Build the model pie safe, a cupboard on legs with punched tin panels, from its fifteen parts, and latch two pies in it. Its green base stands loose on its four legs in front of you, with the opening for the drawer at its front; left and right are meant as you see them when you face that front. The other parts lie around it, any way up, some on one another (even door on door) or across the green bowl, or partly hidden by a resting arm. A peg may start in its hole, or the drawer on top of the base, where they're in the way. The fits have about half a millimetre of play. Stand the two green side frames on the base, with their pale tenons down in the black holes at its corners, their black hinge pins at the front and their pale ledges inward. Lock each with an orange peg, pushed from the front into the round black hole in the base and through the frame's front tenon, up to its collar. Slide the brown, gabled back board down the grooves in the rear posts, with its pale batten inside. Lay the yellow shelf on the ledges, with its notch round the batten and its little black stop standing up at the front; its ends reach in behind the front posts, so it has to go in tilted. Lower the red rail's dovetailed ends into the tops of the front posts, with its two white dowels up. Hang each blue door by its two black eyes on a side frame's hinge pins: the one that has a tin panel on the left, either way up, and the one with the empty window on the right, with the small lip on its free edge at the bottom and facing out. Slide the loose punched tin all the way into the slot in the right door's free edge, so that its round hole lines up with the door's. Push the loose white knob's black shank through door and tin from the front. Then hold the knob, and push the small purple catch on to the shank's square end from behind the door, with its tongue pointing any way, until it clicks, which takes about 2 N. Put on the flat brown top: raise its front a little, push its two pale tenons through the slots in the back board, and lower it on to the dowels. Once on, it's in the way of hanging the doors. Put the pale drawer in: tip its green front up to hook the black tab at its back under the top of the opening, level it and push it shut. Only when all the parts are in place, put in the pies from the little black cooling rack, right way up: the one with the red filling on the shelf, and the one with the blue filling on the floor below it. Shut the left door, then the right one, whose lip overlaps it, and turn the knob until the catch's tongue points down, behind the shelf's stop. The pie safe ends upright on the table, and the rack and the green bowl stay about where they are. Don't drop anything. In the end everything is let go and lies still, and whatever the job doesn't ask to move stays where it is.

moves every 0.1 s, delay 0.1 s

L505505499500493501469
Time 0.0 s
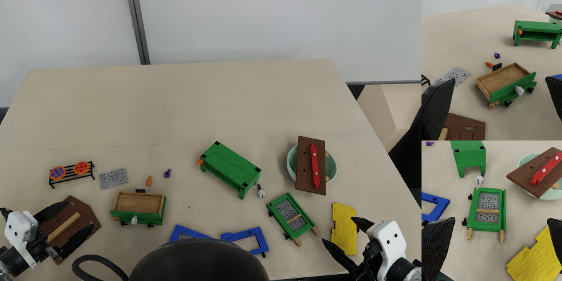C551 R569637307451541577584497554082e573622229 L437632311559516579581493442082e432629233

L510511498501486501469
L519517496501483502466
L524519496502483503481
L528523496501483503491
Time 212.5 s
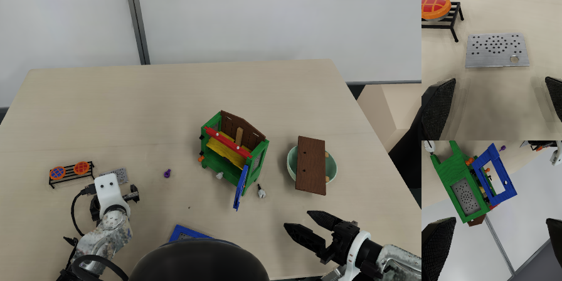C551 R543620305433538563427455449080e581596232 L441660340469550581593500536081e440635260

L497497501
L498498501
L498499501
hold
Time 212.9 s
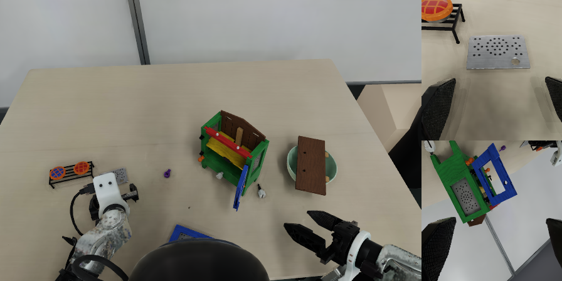C551 R543620305433538563427455449080e581596232 L441660340469550581593499536081e439635260

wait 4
L498503506
L496506511
L496509513
L498508507
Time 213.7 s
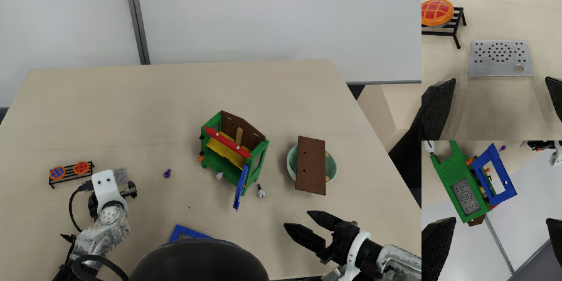C551 R543620305433538563427455449080e581596232 L439660343469550581593498537081e440635262

L499506506
L500505506
L499505508
L499505507
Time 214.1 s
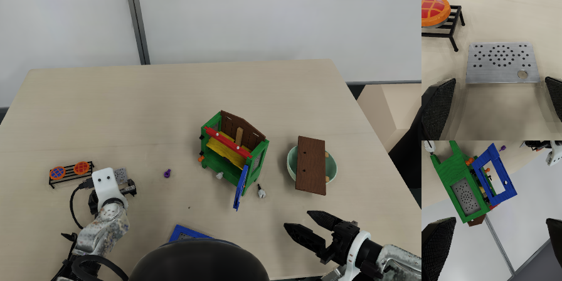C551 R543620305433538563427455449080e581596232 L438663345468550580593498537081e441635264

L500505507
L500505507
L501504505
L501502502
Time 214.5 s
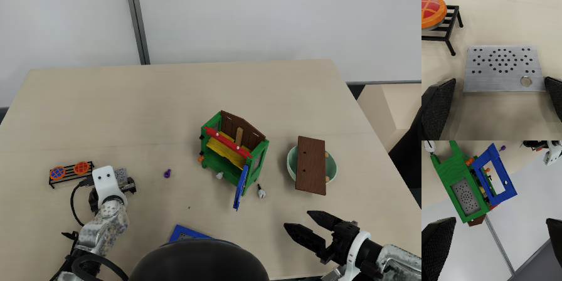C551 R543620305433538563427455449080e581596232 L437664347468550580593498538081e442634266

L503501501
L503500501
L503500501500501501460
L503500501500501501460
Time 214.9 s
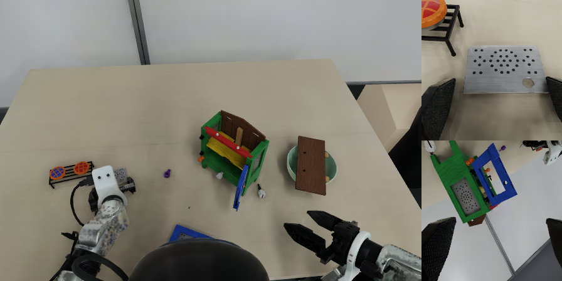C551 R543620305433538563427455449080e581596232 L437664348468550580593498538076e442634266

L502500500500501500460
L502500500500501500460
L502500500500501500460
hold
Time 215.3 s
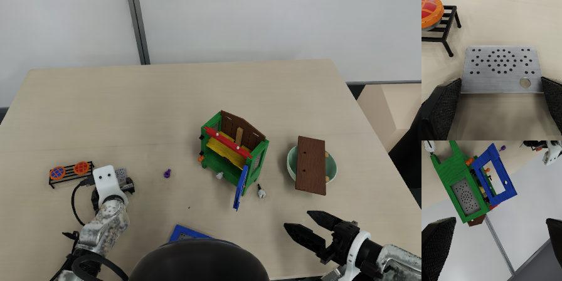C551 R543620305433538563427455449080e581596232 L437664348469550581593499537072e442634266

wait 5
L500490500500500499490
L501481499500501498490
L504478497500502491490
L508481495500504485490
